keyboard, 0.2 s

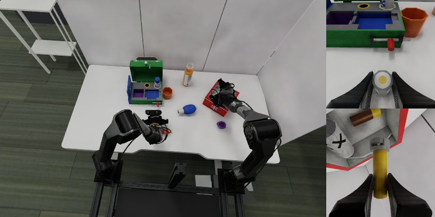R 379 809 578, 39 58 72, -60 -43 67, 21. L -28 928 457, -2 58 81, 100 -1 3, 26. Camera 961, 2 88 48, 100 -2 0

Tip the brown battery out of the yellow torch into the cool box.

R> x21 L> x26
